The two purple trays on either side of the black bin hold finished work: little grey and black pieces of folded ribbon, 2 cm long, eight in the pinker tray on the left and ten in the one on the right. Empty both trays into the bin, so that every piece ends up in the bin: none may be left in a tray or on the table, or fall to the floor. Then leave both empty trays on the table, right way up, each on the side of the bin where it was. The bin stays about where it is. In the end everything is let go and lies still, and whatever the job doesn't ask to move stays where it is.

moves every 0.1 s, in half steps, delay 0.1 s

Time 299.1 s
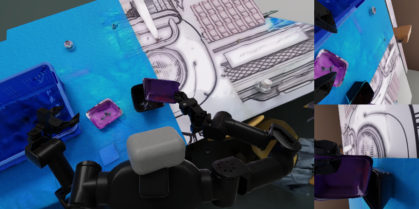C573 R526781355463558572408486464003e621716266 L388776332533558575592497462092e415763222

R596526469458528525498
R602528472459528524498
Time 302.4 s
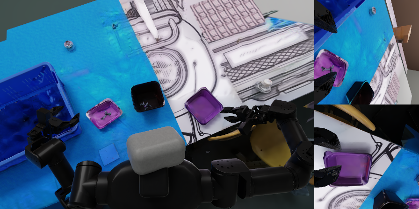C573 R592806330447582521443447563039e627706255 L388776332533558575592497462092e415763222

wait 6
L516518494497504511491
L533534489495508521491
L560558480493514534477
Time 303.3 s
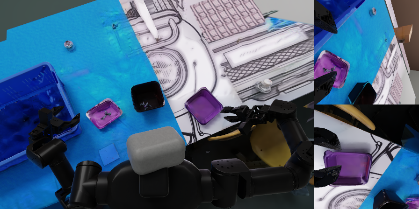C573 R592806331447582521443447563039e627706255 L389778332530561574592502461089e415763220

L575574475490516542481e506474418
L589582470487520542471e491464416
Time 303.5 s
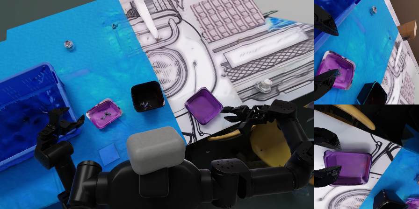C573 R592806331447582521443447563039e627706255 L394784330524566571589514457077e417762214

L588584468487522545479
L589586470487520545474
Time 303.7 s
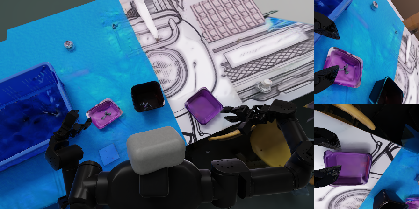C573 R592806331447582521443447563039e627706255 L401792328516572567583527452061e416758206

L592588470487520542482
L595586470485522540489e469484496
